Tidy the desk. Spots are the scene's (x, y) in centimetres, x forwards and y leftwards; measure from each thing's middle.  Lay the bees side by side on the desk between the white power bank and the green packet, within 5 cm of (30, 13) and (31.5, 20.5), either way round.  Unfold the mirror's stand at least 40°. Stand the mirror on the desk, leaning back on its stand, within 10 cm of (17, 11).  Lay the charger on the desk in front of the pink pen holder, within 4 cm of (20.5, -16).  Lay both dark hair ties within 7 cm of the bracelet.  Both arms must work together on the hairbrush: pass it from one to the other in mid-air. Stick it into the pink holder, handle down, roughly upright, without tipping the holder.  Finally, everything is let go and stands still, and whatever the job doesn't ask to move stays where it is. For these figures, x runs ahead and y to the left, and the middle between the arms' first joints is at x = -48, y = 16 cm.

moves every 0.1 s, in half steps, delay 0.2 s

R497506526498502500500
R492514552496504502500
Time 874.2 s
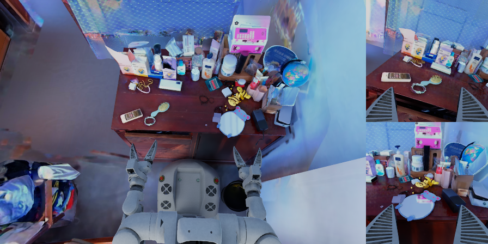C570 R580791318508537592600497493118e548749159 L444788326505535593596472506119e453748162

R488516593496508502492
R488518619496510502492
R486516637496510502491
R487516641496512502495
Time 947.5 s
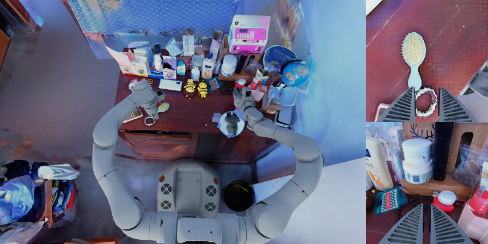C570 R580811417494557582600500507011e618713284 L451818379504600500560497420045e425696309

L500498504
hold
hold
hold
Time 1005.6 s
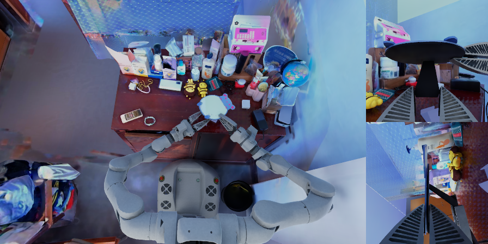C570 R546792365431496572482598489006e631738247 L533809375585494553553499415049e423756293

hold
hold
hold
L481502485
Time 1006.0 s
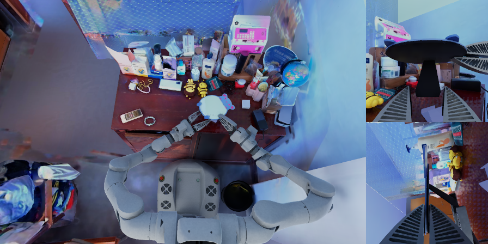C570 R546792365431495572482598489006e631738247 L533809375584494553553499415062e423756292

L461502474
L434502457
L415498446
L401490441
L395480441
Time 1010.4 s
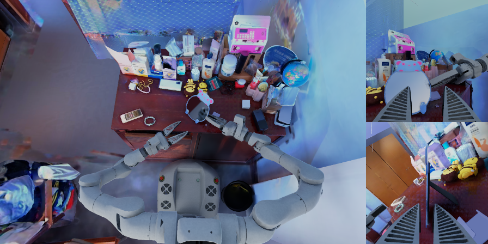C570 R534812370419524554556560557024e627740259 L497804354585494553553499415062e396747275

R545460480
R522478491
R510492498
hold
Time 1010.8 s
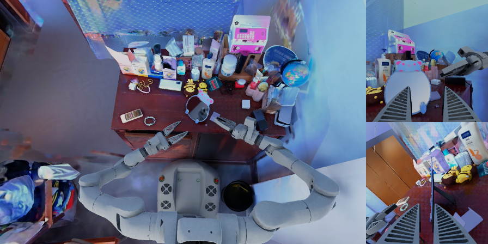C570 R544803364420524554556560557024e632734249 L497804354585494553553499415062e396747275

hold
hold
hold
hold
hold
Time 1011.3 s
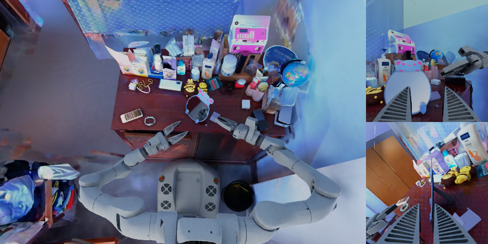C570 R545803364420524554556560557024e632733249 L497804354585494553553499415062e396747275

hold
hold
hold
hold
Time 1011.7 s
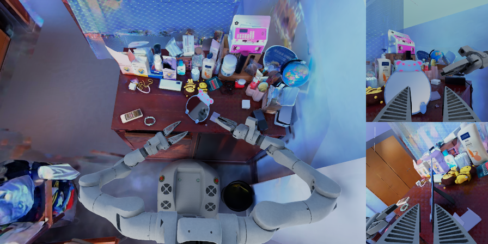C570 R545803364420524554556560557024e632733249 L497804354585494553553499415062e396747275

hold
hold
hold
hold
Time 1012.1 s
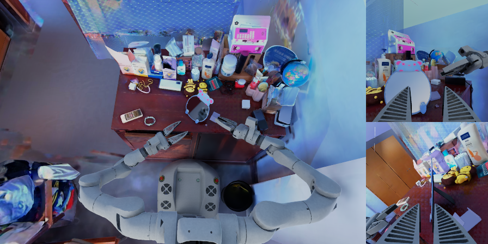C570 R545803364420524554556560557024e632733249 L497804354585494553553499415062e396747275

hold
hold
hold
hold
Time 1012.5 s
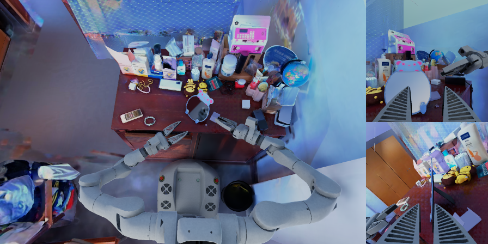C570 R545803364420524554556560557024e632733249 L497804354585494553553499415062e396747275

done
